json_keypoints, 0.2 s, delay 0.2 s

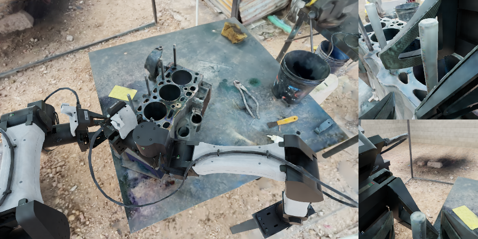R 394 139 308, 86 51 -5, 51 -86 -1, 45. L 397 143 270, -2 -97 -22, -99 4 -10, 44. Camera 47 69 773, 50 -20 -84, -37 -93 0
{"right": {"points": [290.6, 78.5, 313.5, 377.4, 167.2, 307.8, 410.2, 111.5, 307.5]}, "left": {"points": [399.6, 260.0, 296.1, 365.3, 144.4, 266.2, 429.2, 141.6, 272.9]}}

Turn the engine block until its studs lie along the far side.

{"right": {"points": [246.5, 49.7, 319.3, 338.7, 132.7, 312.0, 368.0, 74.8, 312.3]}, "left": {"points": [393.0, 250.7, 292.4, 354.1, 135.8, 265.1, 419.0, 132.1, 265.5]}}
